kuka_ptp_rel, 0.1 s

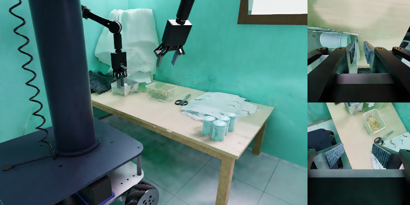R joints -22 34 -103 88 47 -29, 401 -134 270, 17 48 -86, 95 -32 1, 70. L joints 33 65 -66 -66 65 34, 448 278 72, 1 0 -100, -98 -18 -1, 22. Camera -319 -758 452, 67 65 -36, 70 -72 0

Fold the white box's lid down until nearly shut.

R: GRIP(72.1)
L: PTP_REL {A1 -0.97, A2 -0.83, A3 -1.53, A4 -0.36, A5 0.82, A6 -0.26}
L: GRIP(25.1)
